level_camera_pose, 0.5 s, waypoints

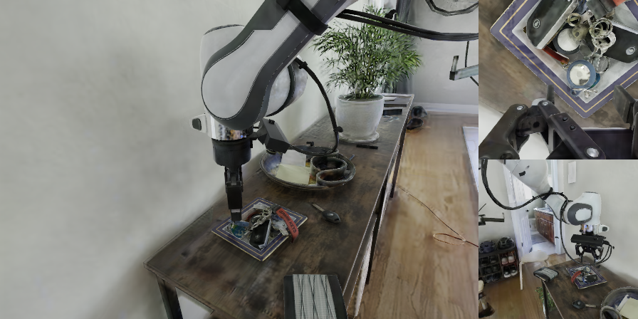R -31 327 474, -2 100 0, 4 0 -100, 63. Camera 395, -3 41 91, 100 8 0
R492582368498600500504500400063

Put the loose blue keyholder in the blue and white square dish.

R494570367500600500503500400088
